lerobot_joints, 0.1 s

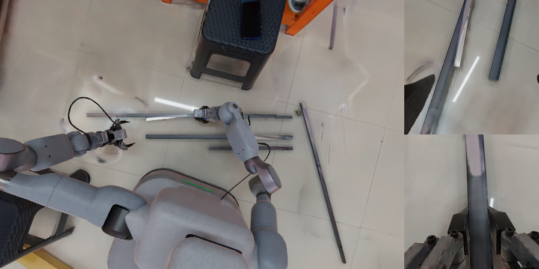R joints -31 87 -30 47 -21 -3 -58, 366 136 27, -18 50 -85, 94 34 0, 21. L joints 81 12 32 -105 -44 -27 5, 177 386 204, 33 -47 -82, -82 -57 0, 101. Camera 293 111 1443, -1 -4 -100, 35 -94 3
{"right_j1.pos": -30.7, "right_j2.pos": 87.0, "right_j3.pos": -30.0, "right_j4.pos": 47.0, "right_j5.pos": -21.1, "right_j6.pos": -2.7, "right_j7.pos": -57.9, "right_grip.pos": 21, "left_j1.pos": 81.3, "left_j2.pos": 12.3, "left_j3.pos": 31.6, "left_j4.pos": -104.9, "left_j5.pos": -43.6, "left_j6.pos": -26.9, "left_j7.pos": 4.5, "left_grip.pos": 100}

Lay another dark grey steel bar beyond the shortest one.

{"right_j1.pos": -30.0, "right_j2.pos": 88.7, "right_j3.pos": -30.8, "right_j4.pos": 42.9, "right_j5.pos": -20.8, "right_j6.pos": -1.0, "right_j7.pos": -56.9, "right_grip.pos": 0, "left_j1.pos": 81.3, "left_j2.pos": 12.3, "left_j3.pos": 31.6, "left_j4.pos": -104.9, "left_j5.pos": -43.6, "left_j6.pos": -26.9, "left_j7.pos": 4.5, "left_grip.pos": 100}
